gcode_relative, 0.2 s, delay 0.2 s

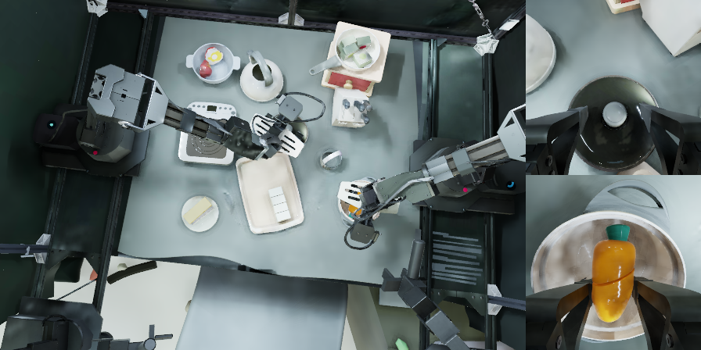R -92 -230 36, 5 0 -100, 18 98 1, 32. L 85 -20 40, 54 -34 -77, -49 -87 4, 57. Camera -262 24 1056, 20 1 -98, 10 -99 1

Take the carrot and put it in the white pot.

T1 G91 G1 X0.0 Y0.0 Z0.0 A0.1 B0.1 C0.3 S46.6
T2 G91 G1 X-0.6 Y0.1 Z-0.3 A0.0 B0.0 C0.0 S15.2
